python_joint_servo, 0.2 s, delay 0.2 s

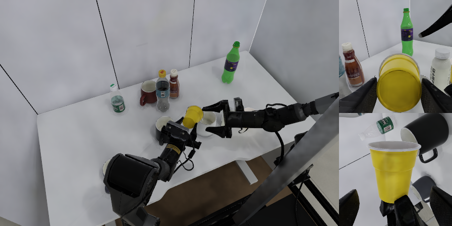R joints 52 75 -23 0 -26 111, 226 -36 204, 59 72 -35, -50 -1 -87, 78. L joints -49 87 -16 1 -59 6, 241 36 197, 65 -75 -14, -76 -65 -8, 48. Camera -176 293 921, 54 -24 -81, -40 -92 0
right.servo_j([0.906, 1.309, -0.397, -0.001, -0.462, 1.944])
right.gripper.move(0.078)
left.servo_j([-0.854, 1.524, -0.283, 0.014, -1.035, 0.108])
left.gripper.move(0.048)

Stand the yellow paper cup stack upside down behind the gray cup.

right.servo_j([0.910, 1.286, -0.465, 0.047, -0.271, 1.709])
right.gripper.move(0.079)
left.servo_j([-0.726, 1.288, -0.326, 0.006, -0.613, 0.084])
left.gripper.move(0.046)
